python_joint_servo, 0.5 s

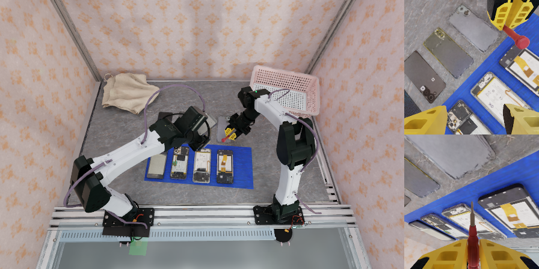R joints 17 114 92 -71 -32 59, 325 -116 98, -20 49 -85, -71 -67 -22, 10. L joints -48 85 78 -46 -9 4, 265 18 207, 48 -36 -80, -75 -65 -16, 47. Camera -166 27 945, 50 -2 -86, -1 -100 2
right.servo_j([0.288, 1.985, 1.599, -1.233, -0.555, 1.033])
right.gripper.move(0.010)
left.servo_j([-0.836, 1.478, 1.355, -0.806, -0.154, 0.067])
left.gripper.move(0.047)

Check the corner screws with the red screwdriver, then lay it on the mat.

right.servo_j([0.401, 2.029, 1.680, -1.124, -0.728, 1.275])
right.gripper.move(0.000)
left.servo_j([-0.841, 1.491, 1.356, -0.813, -0.181, 0.072])
left.gripper.move(0.046)
